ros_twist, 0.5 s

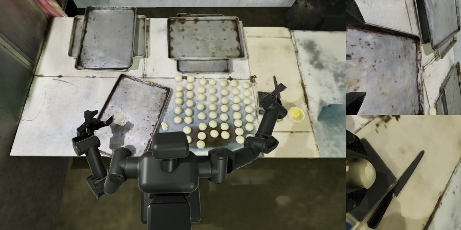R 521 -752 93, 46 -49 -74, -73 -68 0, 54. L 375 440 128, 76 -30 -57, -37 -93 0, 108. Camera -33 -8 1274, 33 -1 -95, 0 -100 1

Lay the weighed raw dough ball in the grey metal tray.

right_twist: {linear: {x: -0.001, y: 0.063, z: 0.002}, angular: {x: 0.00, y: 0.00, z: 0.06}}
right_gripper: {position: 0.052}
left_twist: {linear: {x: 0.000, y: 0.000, z: 0.000}, angular: {x: 0.00, y: 0.00, z: 0.00}}
left_gripper: {position: 0.108}
